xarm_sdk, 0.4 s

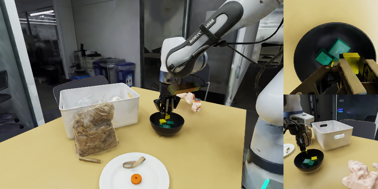R 379 -48 104, 1 1 -100, 57 82 1, 26. Camera 180 581 451, 43 -83 -35, -89 -46 0
arm.set_servo_cartesian([379.3, -48.2, 104.4, 179.2, 0.2, 145.3])
arm.set_gripper_position(251)

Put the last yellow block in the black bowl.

arm.set_servo_cartesian([376.4, -51.7, 61.4, 180.2, 0.1, 145.9])
arm.set_gripper_position(3)
